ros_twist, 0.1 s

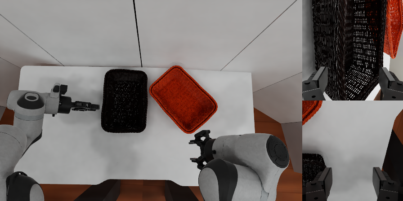R 356 -202 315, -8 38 -92, -99 -9 4, 47. L 519 214 117, 0 -88 -47, 2 -47 88, 60. Camera 403 -46 1101, 16 0 -99, 4 -100 0

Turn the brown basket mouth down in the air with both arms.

right_twist: {linear: {x: 0.000, y: 0.000, z: 0.000}, angular: {x: 0.00, y: 0.00, z: 0.00}}
right_gripper: {position: 0.047}
left_twist: {linear: {x: 0.001, y: 0.002, z: -0.027}, angular: {x: 0.00, y: 0.00, z: 0.00}}
left_gripper: {position: 0.060}
